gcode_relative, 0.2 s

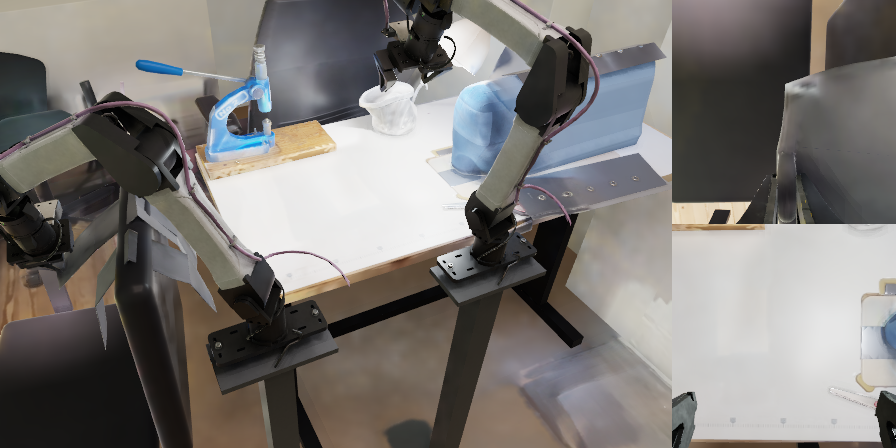R 276 -175 297, 43 0 -90, -1 -100 -1, 90. L 272 541 82, 30 -8 -95, -13 -99 5, 8. Camera -612 381 802, 69 -32 -65, -41 -91 0

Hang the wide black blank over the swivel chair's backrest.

T2 G91 G1 X-0.7 Y-4.5 Z-6.0 A0.0 B0.2 C0.2 S0.0
